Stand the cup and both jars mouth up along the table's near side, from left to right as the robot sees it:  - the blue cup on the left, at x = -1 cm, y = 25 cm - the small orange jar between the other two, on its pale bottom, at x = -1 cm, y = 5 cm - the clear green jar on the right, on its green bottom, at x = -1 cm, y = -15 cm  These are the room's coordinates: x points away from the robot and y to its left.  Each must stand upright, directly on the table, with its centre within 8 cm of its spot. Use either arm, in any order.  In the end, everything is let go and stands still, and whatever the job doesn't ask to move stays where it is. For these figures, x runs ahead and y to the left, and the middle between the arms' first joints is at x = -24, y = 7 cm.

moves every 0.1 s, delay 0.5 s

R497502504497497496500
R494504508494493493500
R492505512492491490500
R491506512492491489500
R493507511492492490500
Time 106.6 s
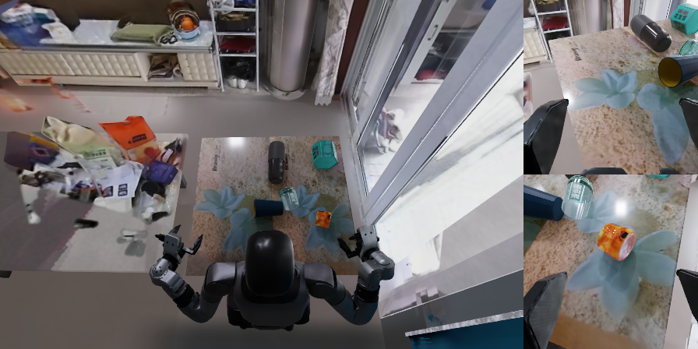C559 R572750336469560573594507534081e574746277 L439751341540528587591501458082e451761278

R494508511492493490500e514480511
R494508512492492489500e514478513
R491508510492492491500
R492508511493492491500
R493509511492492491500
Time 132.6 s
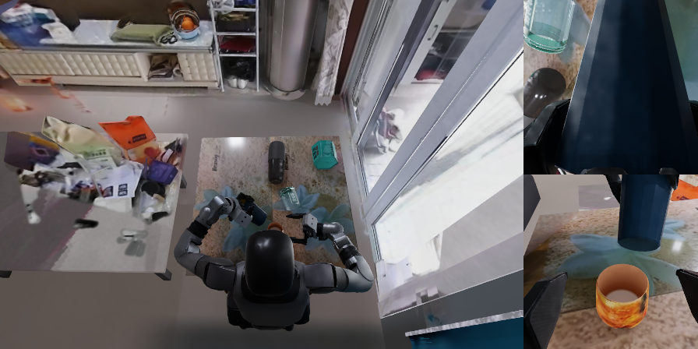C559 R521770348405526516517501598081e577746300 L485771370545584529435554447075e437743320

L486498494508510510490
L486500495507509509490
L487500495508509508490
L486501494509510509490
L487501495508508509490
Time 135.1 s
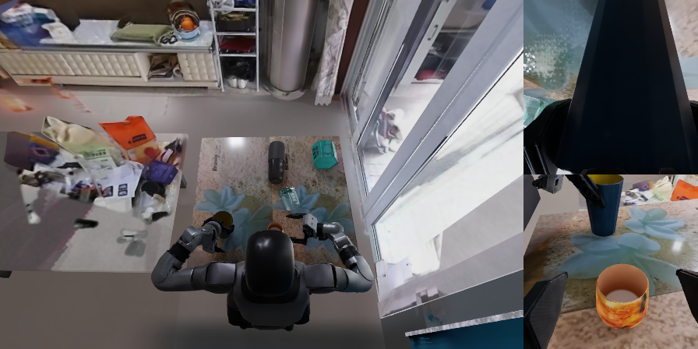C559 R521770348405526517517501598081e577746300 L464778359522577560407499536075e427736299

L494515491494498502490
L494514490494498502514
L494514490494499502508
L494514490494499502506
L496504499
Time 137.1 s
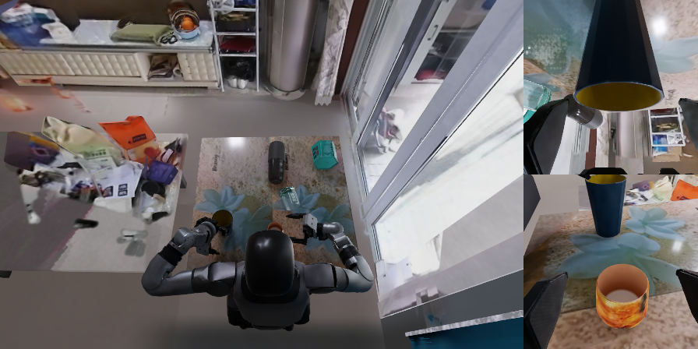C559 R521770348405526517517501598081e577746300 L460762353521578560406498535081e424724294

hold
hold
hold
hold
R500499502499502501500e500500499
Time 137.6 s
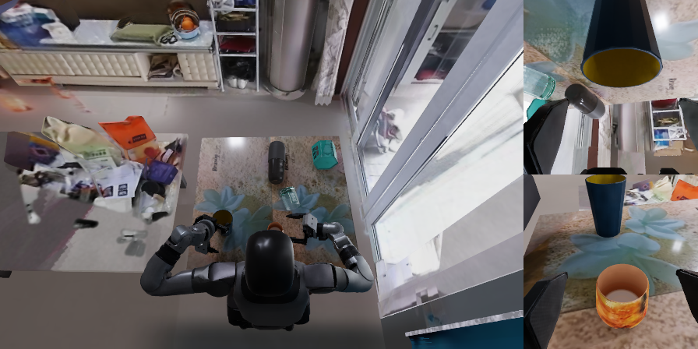C559 R521770348405526517517501598081e577746300 L461759353521577560407498536081e424722293

R500498508498506502500e499501499
R499496516497511504500e498502500
R499493525496517506500e497504500
R500493532494521507500e495506500
R502493536492525507500e494507501
R505496538490528507500e493508501
R509499537488529507500e493508501
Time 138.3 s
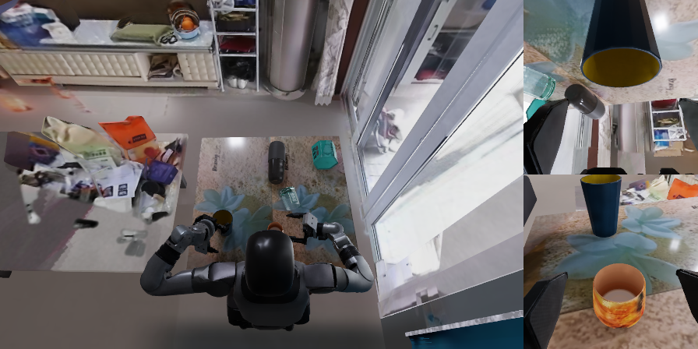C559 R521770351406525522523503597081e577746300 L461759353521577560406498535081e424722294

R511504534486529506500e492509501
R513509529484528504500e492509502
R513512523483526502500e491508502
R512515516483524501500e491508502
R510517510483521500500e491508501
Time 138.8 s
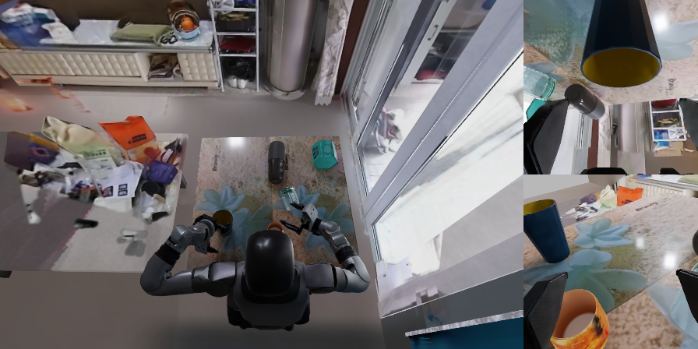C559 R522768366419522554557518580081e575749301 L461759353521577560406498535081e424722294

R509517504484518498500e492507501
R507517500485514497500e492506501
R505514497487511497500e493505501
R503511496489508497500e494505501
R501507495492506498500e495503501
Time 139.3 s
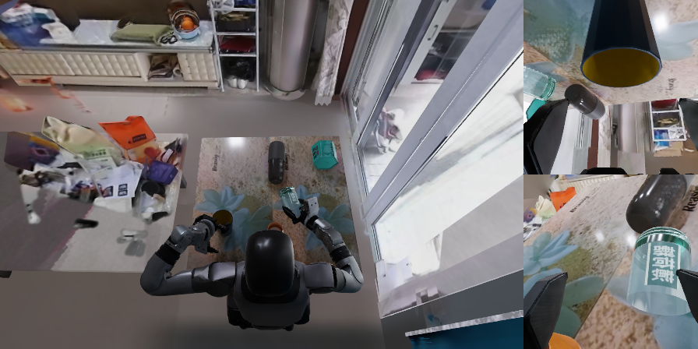C559 R528774377444536575582535544081e571752301 L461759353521577560406498535081e424722294

R499504496495503499500e497502501
R498501498e498501500
R497500499
R497498500
R497498500
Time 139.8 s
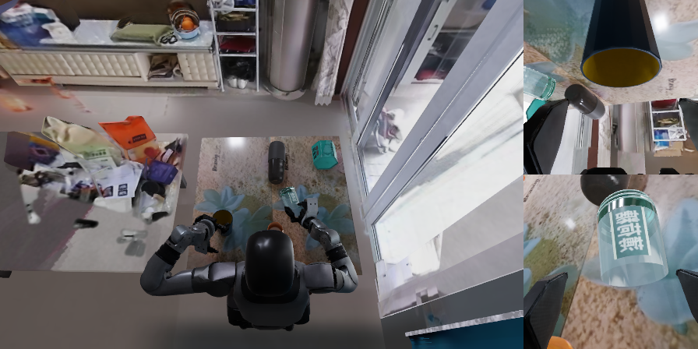C559 R531781376460553575590538521081e568755302 L461759353521577560406498535081e424722294

R497498500
R498498500
R498498500
hold
hold
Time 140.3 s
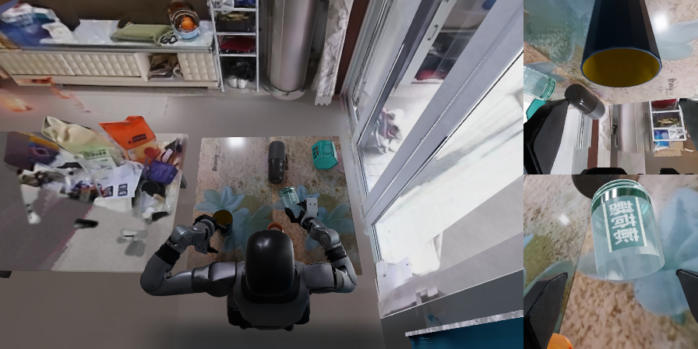C559 R531782376461555574591538519081e568755302 L461759353521577560406498535081e424722294

hold
hold
R499503505500499498500
R499505511501497497500
R499510514501496495500
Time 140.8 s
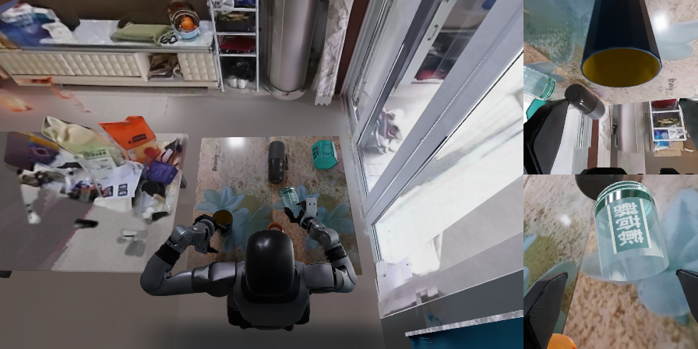C559 R530781376461555574590538520081e568755303 L461759353521577560406498535081e424722294

R500512509500497495500
R499511510500498495500
R498510510500499495500
R498510511501499494500
R499511510501499494500
R498510509501499495500
R498509508501499496500
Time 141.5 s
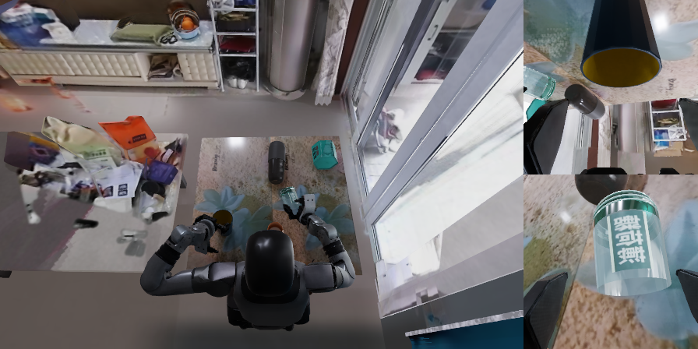C559 R529783380460555573591534525081e566755307 L461759353521577560406498535081e424722294

R498508507501500497500
R498507507
R498506506500500497500
R499505504
R499505504
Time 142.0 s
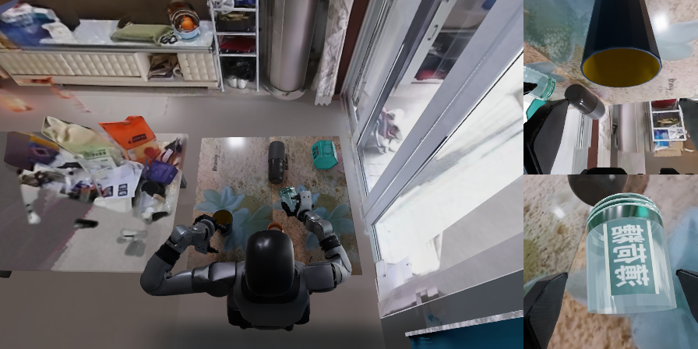C559 R528786385462557573592529526081e564755311 L461759353521577560406498535081e424722294

R499505504
R498504505
R499504504
R499503503
R499502502
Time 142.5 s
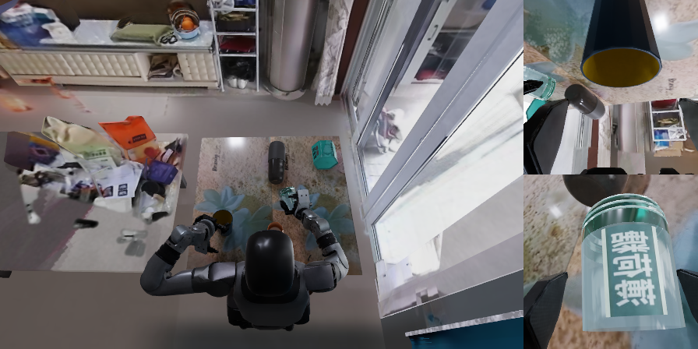C559 R527788387463558573593527526081e562755313 L461759353521577560406498535081e424722294

hold
R500501501501499499460
R500500501501499499460
R500500501501500499460
R500500500501500499460
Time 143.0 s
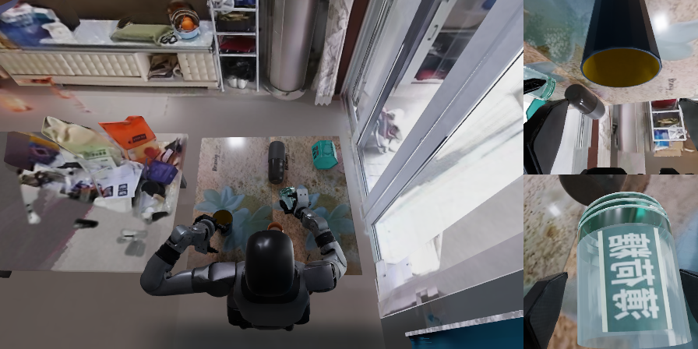C559 R526789388463558573593527525081e561755315 L461759353521577560406498535081e424722294

R500500500501500499460
R500500500500500499460
R501497498499499498490
R503494497498497497490
R504492495497495495490
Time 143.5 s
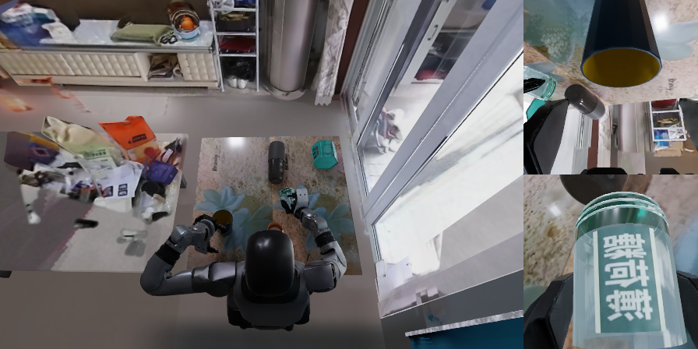C559 R526789389464557573593526526065e561755315 L461759353521577560406498535081e424722294

R504492495496494493490
R502495496497496495490
R500498498498498498490
hold
hold
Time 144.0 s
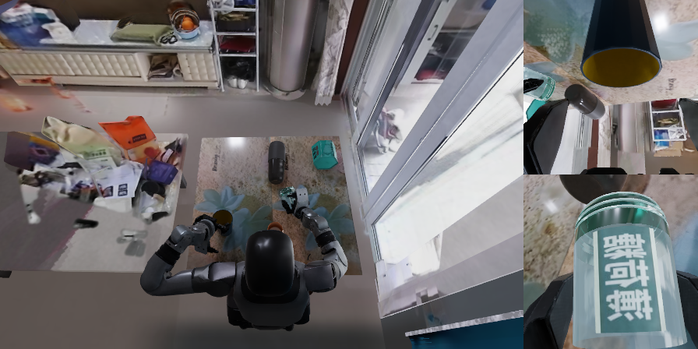C559 R527788388464560571593522529065e562754315 L461759353521577560406498535081e424722294

hold
hold
R503497497497497496490
R506495495495493491490
R508494491492490487490
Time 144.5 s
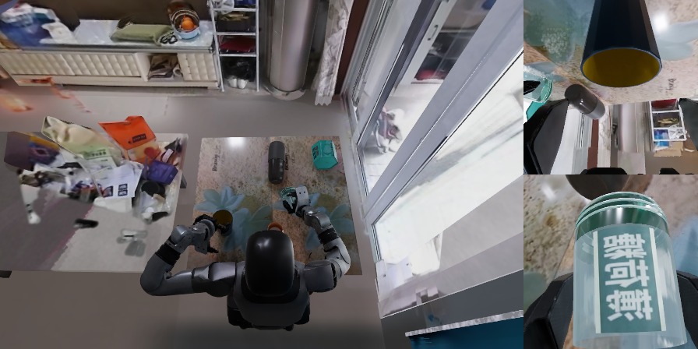C559 R528787387464563569593518531065e564752317 L461759353521577560406498535081e424722294

R508496488491488486490
R510497485490488485490
R511499485490488485490
R507500488492492490490
R509500489493493491490
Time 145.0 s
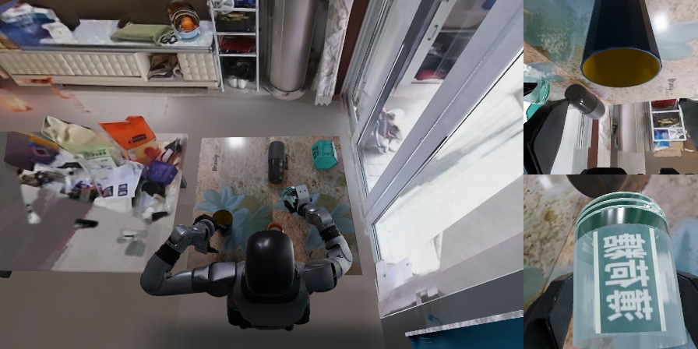C559 R530785386466570563592512537065e566749319 L461759353521577560406498535081e424722294

R510499488493492490490
R511497491494492490490
R510499489493492490490
R513500489493492489490
R513500490494493489490
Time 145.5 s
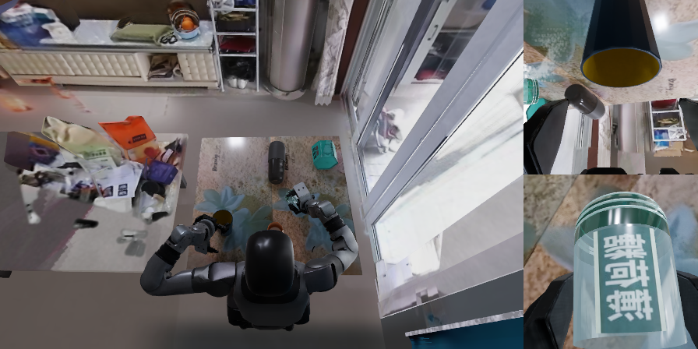C559 R533784381471582550587501549065e568742324 L461759353521577560406498535081e424722294

R514500490495493489490
R514499489494493488490
R514498491495493489490
R514499490494493489490
R516500490494493488490
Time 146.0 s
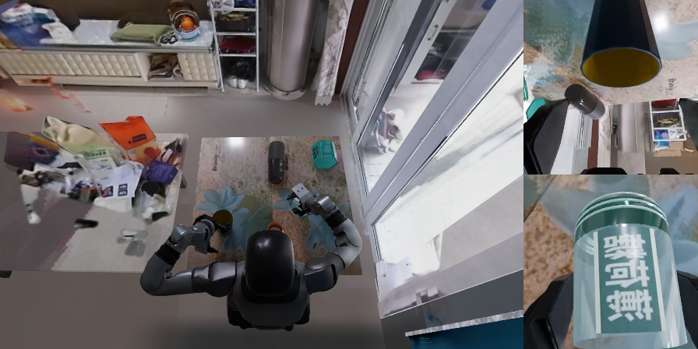C559 R538782376479591537579493562065e570735327 L461759353521577560406498535081e424722294

R515500491495493489490e501481505
R515500491495493488490e501481505
R514502488493492489490
R511502488493493490490
R515501489494493489490
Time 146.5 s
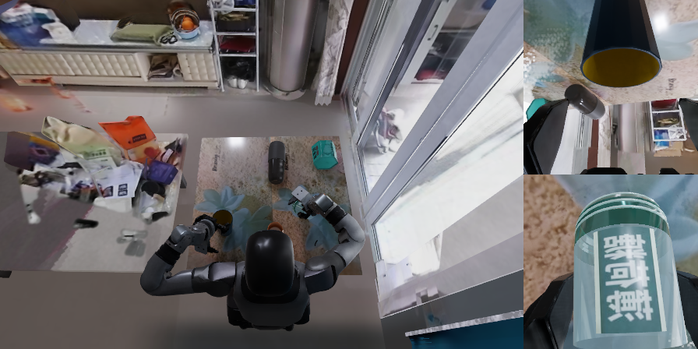C559 R543782371489596526569488572065e571729329 L461759353521577560406498535081e424722294

R517500490494493488490
R515500493495494489490
R515501493495493488490
R516501492495492487490
R513500493495493489490e494487505
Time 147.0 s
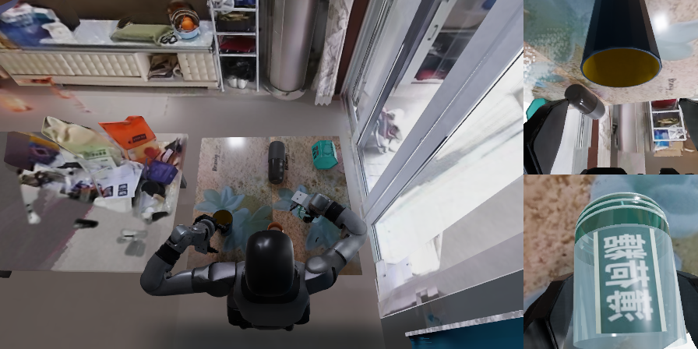C559 R548781365502599516557486581065e570722331 L461759353521577560406498535081e424722294

R514501493495492488490e492487506
R514503490493491487490
R512504491494494490490
R511503493494493488490
R513501495494491486490
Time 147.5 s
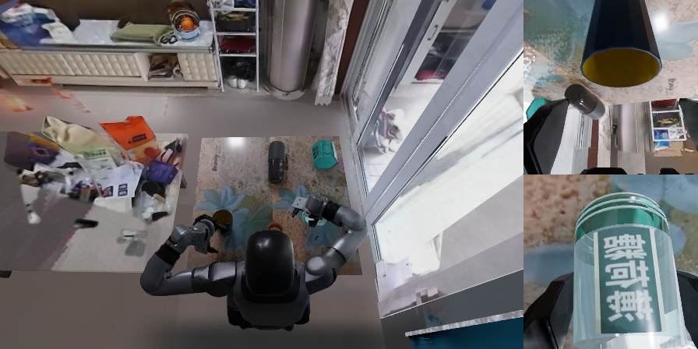C559 R554781361517598509543485589065e569718333 L461759353521577560406498535081e424722294

R514501494493488484490
R516502494493489483490
R514503495493488483490
R513502497493488482490e476497511
R512502499493489482490e474498511
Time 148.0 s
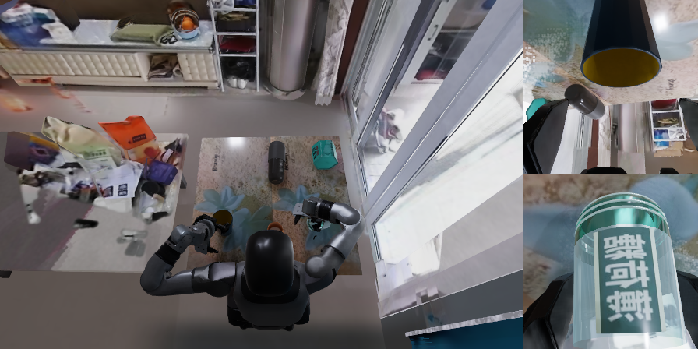C559 R557782357532595501529489595065e565715336 L461759353521577560406498535081e424722294

R510503498493491484490
R510507500496496489490
R507509502499499495490
R504509505
R503507505
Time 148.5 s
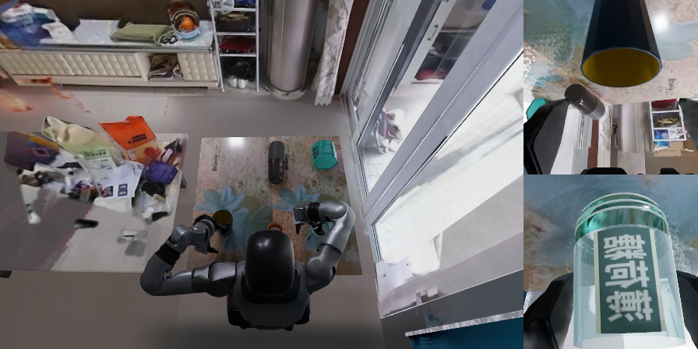C559 R561783354554584499506498600065e558714340 L461759353521577560406498535081e424722294

R502505506
R501506504
R501505503
R501505502e495500501
R500505502500499500518e495500501
